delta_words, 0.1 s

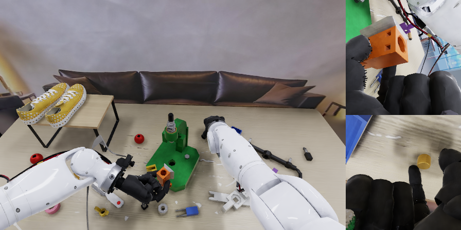R 158 673 580, -29 94 17, -52 0 -86, 33, tips -45 -125 197, -25 -162 197, -42 -128 96, -29 -131 86, -8 -124 83. L -38 579 304, 60 49 64, 73 0 -68, 29, tips -16 133 201, -10 166 186, -28 134 93, -16 135 89, 2 128 78. Camera 686, -1 69 73, 100 1 0

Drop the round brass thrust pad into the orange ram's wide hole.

R right 0 tipaway 0 close 33t508489496i507510493 L close 28t500501500i500500500
